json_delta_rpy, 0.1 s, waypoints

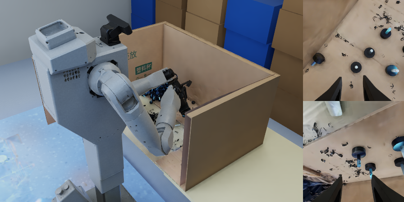R 602 -42 62, 43 -25 -87, 48 88 -1, 40. L 686 85 84, 35 -50 -79, -82 -57 0, 29. Camera -571 -1246 1305, 49 67 -56, 81 -59 0

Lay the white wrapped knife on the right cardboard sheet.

{"right": {"position": {"x": -0.4, "y": 2.8, "z": 12.0}, "rotation": {"roll": 0.5, "pitch": -0.5, "yaw": 0.7}, "grip": 0.45}, "left": {"position": {"x": 0.4, "y": 0.9, "z": 0.3}, "rotation": {"roll": 0.2, "pitch": -0.3, "yaw": 0.1}, "grip": 0.33}}
